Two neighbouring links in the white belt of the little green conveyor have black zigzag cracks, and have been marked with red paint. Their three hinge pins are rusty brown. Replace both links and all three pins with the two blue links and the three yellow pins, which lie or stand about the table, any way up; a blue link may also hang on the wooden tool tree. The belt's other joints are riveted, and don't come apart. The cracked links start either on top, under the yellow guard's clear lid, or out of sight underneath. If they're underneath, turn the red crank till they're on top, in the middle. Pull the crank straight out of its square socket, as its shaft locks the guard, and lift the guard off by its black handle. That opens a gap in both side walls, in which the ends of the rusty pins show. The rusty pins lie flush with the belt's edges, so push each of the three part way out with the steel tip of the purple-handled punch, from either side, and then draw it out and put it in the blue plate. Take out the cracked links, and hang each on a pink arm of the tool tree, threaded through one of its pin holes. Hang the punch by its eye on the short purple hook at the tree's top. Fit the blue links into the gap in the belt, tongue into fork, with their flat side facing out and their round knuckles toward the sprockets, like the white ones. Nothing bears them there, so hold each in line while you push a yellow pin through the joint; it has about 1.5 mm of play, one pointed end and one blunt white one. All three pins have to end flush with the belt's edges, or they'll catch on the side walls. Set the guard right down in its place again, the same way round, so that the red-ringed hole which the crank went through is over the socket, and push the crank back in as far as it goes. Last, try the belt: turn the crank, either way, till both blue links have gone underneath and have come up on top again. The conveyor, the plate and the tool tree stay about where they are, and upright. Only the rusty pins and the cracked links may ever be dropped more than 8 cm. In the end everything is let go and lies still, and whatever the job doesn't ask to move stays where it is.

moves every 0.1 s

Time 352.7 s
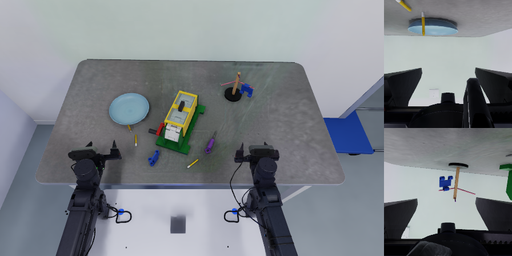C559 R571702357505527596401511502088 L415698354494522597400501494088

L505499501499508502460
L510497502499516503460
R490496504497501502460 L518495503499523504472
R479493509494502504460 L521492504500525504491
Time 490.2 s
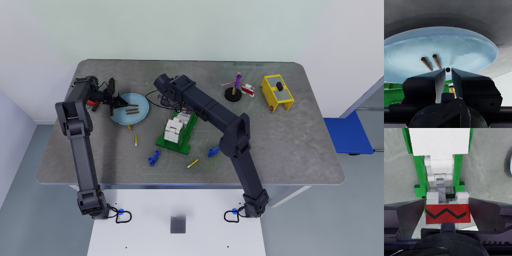C559 R492693395503589545405488530065 L424724421572567519488485598007

R509495502502502497490 L499502500
R508495502502502497490
R508496502502502497490
R509496502501503497490
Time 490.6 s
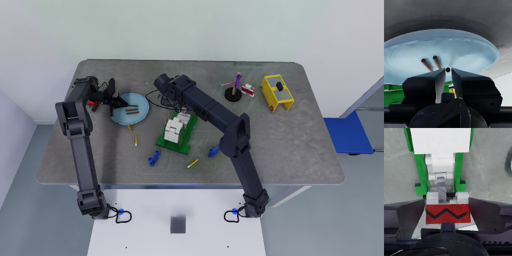C559 R493693395505589546405489530065 L424724421571568519488485598007

R507497501
R505499501
R503501501
R501501501
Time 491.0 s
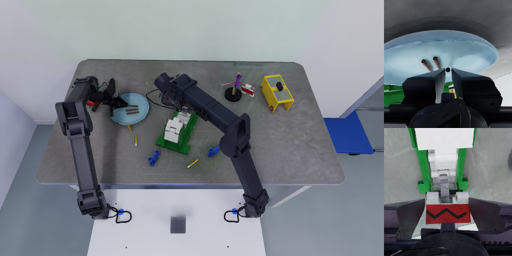C559 R494692396506588546406490532065 L424725421571568519488485598007

hold
hold
hold
hold
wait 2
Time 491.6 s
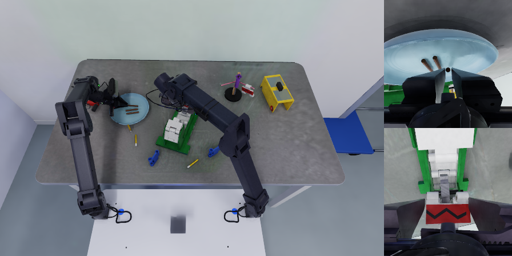C559 R494692396507588546406491532065 L424724421571568519488484598007

R511502496506496501490 L500500500500500500522
R522503493511492502490 L500500500500500500522
R525497496516489504490 L500487500500500500515
R523494500518489505490 L500475500
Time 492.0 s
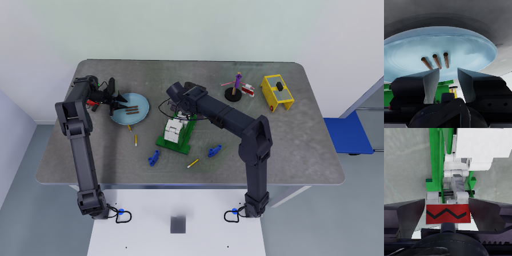C559 R504695392501583556404486522065 L424722421571568520488484598027

R522497498517488504490 L500466500
R521497497517488504490 L500467498
R521496497517488504490 L500482497
R520495497517487505490 L500494497
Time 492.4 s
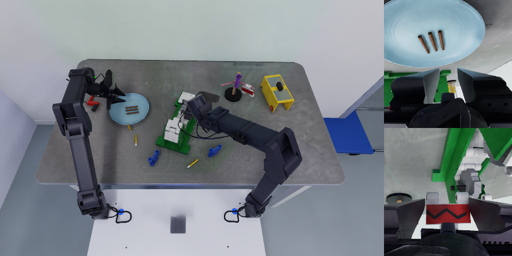C559 R515696389491571570402480507065 L424712422570568520488483598027

R520495497517487505490 L500500498
R520495498517486505490
R520495500518485504490
R520495501520484504490
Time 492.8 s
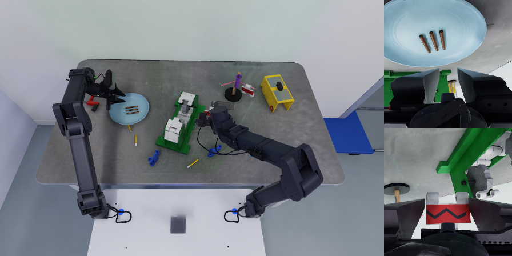C559 R527698387478556580403476490065 L424712421571568520488484598027

R519495503521484504490
R519494505522483504490
R519493506522483504490
R517492507523482504490
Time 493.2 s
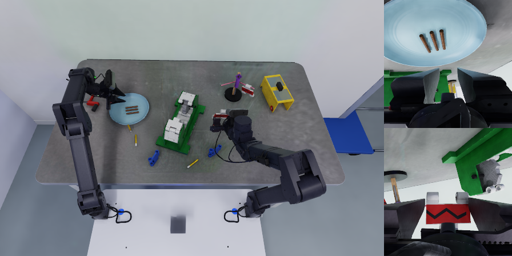C559 R538701389463537585407476470065 L424711421571568519488484598027

R515492510523482504490
R513493513524482503490
R506493518521485502490
R500492522519487502490
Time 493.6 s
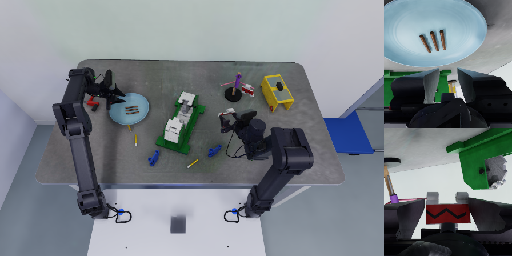C559 R544704396449518584415480452065 L424712421571568519488484598027

R492492525514490501490
R488494525509493500490
R484495524506495500490
R483499523504496500490
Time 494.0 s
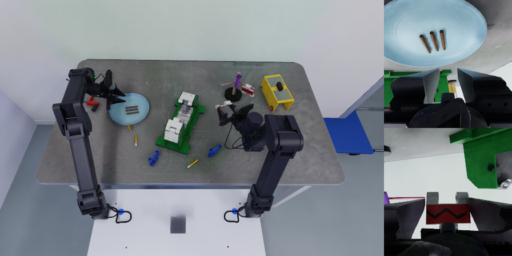C559 R541704407444510582418483446065 L424712421571568519488484598027

R484500524504497500490
R485500525503498500490
R485500524502498500490
R485501524502497500490
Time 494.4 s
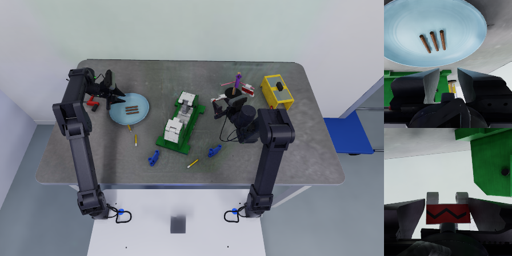C559 R536705418444508582418485445064 L424712421571568519488484598027

R485503524502497500490
R485503524501497501490
R489500513
R491500511
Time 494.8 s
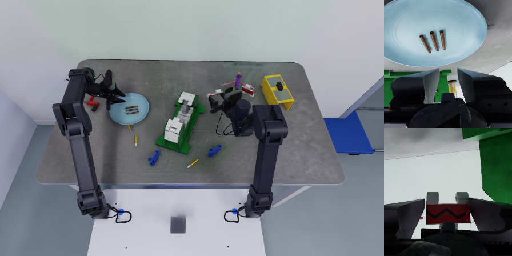C559 R533707427443508582418485444064 L424712421571568519488484598027

R490501513
R489501513
R491500507
R497499505502498500490
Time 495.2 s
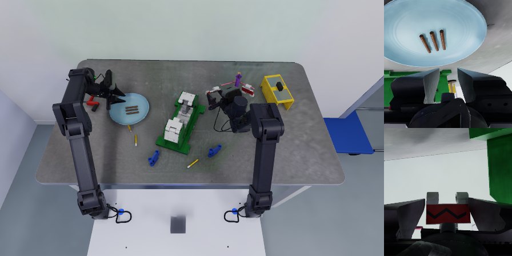C559 R530708432443508582418485444064 L424712421571568519488484598027

R501500505502498500490
R503500504
R502499503501497500490
R500499503501496500490
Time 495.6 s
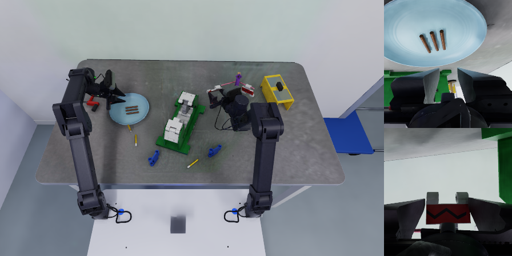C559 R533709435444508582418485445064 L424712421571568519488484598027

R500499503502496500490
R500500502502497500490
R498499499502497500490
R496497497502497500490
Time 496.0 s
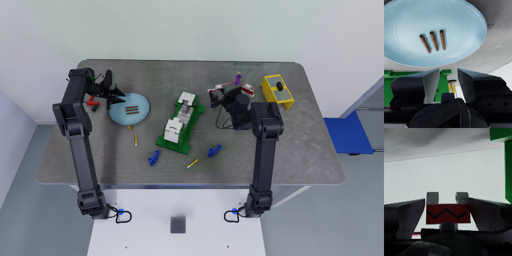C559 R534710436443508582418485445064 L424712421571568519488484598027

R496496497502497500490
R496496497502497500490
R496496497502497500490
R497497498
R498498499
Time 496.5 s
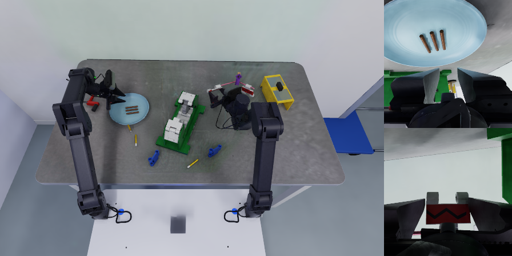C559 R533709435442507581419485443064 L424712421571568519488484598027

hold
hold
hold
R502500501
R505501503
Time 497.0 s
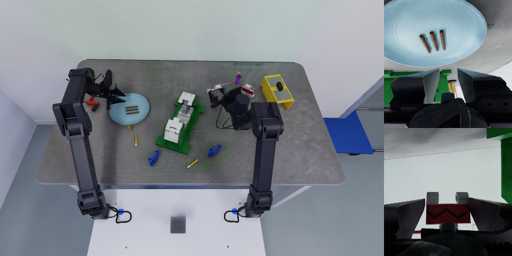C559 R533709436441506581420486442064 L424712421571568519488484598027

R506501503
R506503503499501499490
R505503503499502499490
R505503503
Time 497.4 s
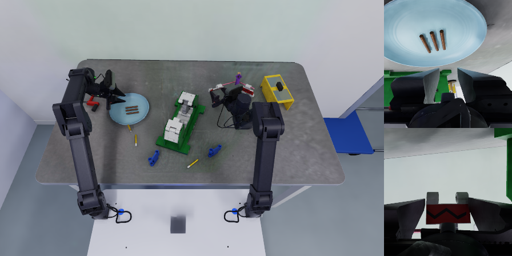C559 R535709436442506581419486443064 L424712421571568519488484598027

R507503504
R509504505498503500490
R507504504
R507503504
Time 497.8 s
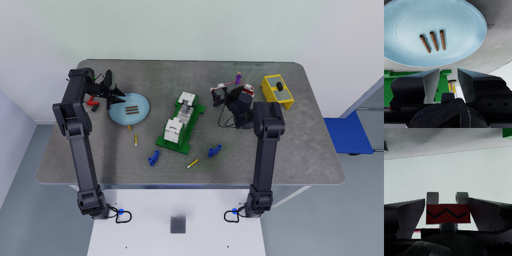C559 R537709438443507582418486445064 L424712421571568519488484598027

R507503504499502500490
R507504504
R507504504499502500490
R507504504499503499490
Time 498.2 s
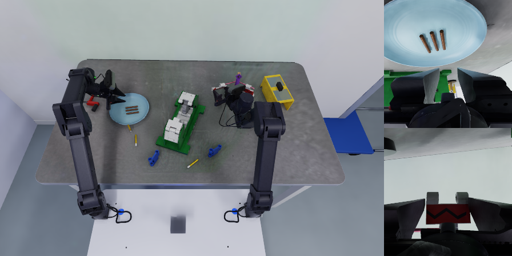C559 R539710439445507583417486446064 L424712421571568519488484598027

R506504503
R507504504
R508504505499503500490
R507504504
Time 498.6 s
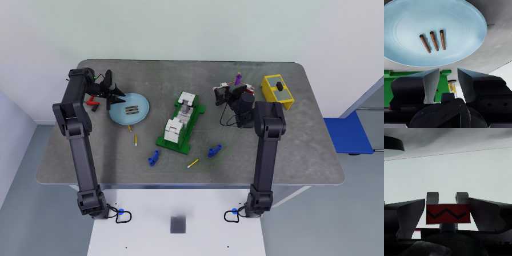C559 R541710440446507584416487448064 L424712421571568519488484598027

R504503502
R503502501
R502502501
R502502501
R502502501
R501502501
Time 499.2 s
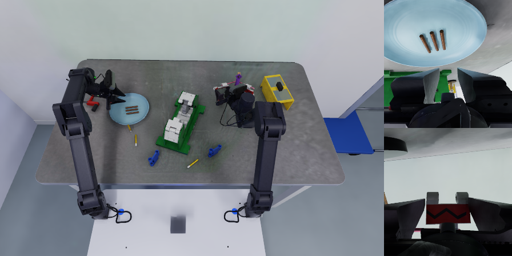C559 R542710440447508585415487448064 L424712421571568519488484598027

hold
hold
hold
hold
R500501500 L506499490499496501517
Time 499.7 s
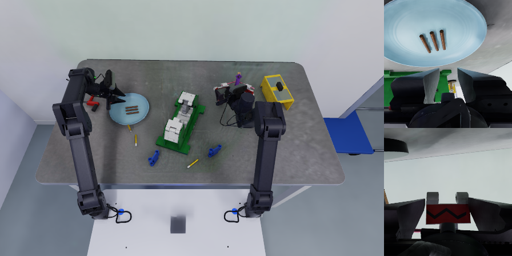C559 R542711440448508585415487449064 L424712420571568519487485598031

R500503500 L512497481498492501517
R500502500500500500514 L516493480499489502509
R500500500500500500513 L516493482499488503500
R500501500500500500509 L514495481498487503500
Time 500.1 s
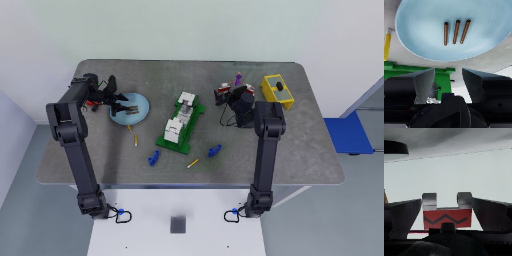C559 R542711441448508585415487449076 L431710410568569525475490596043

L513495481498487503500
R504500492 L514495482499487503500
R509498485 L514494482499487502500
R512495482 L514494481499487502500
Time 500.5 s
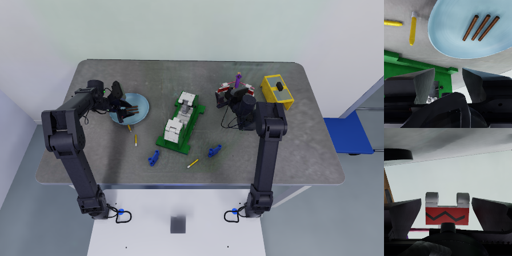C559 R544712437448509585415486450076 L437709401562572531461494592043

R511493482 L513494481499487503500
R509494482 L513495481499487503500
R509495482 L513495481499487502500
R505495489 L512494481499487502500
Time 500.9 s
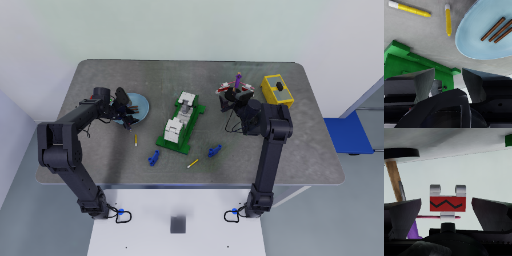C559 R549711431449509585415485450076 L444708391556574537449496586043

R501496495 L512494481499487502500
R498497498 L511495480499487502500
R498497499 L511495479499487502500
R498497499 L511495480500487502500
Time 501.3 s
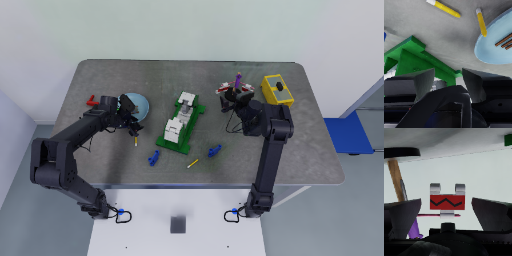C559 R549711430448509585415485450076 L449707381549577541438499578043

R498497499 L511495480500487502500
R499497499 L510495480500487502500
R499498499 L510494480500486502500
L510495480500486502500
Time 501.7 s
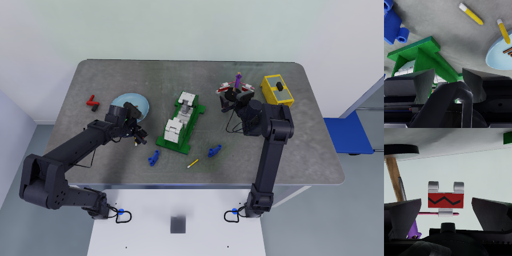C559 R549710430448508585415486449076 L455706371542579544428500569043

L509495479500486501500
L507497477499487501500
L506498477500488501500
L505499477500488502500
